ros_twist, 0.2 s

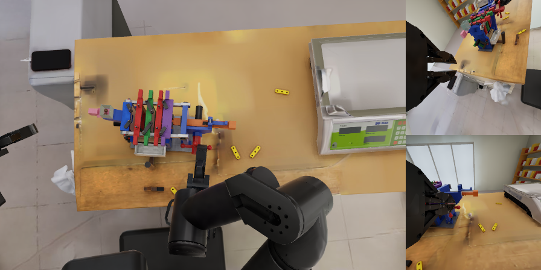R 374 -193 148, 85 -12 -52, -52 7 -85, 0. L 438 254 220, 49 -31 -82, -11 91 -41, 20. Camera 206 -187 1113, 21 -1 -98, -6 -100 0

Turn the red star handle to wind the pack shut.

right_twist: {linear: {x: 0.012, y: 0.058, z: 0.009}, angular: {x: 0.00, y: -0.02, z: 0.00}}
right_gripper: {position: 0.000}
left_twist: {linear: {x: 0.000, y: 0.000, z: 0.000}, angular: {x: 0.00, y: 0.00, z: 0.00}}
left_gripper: {position: 0.021}
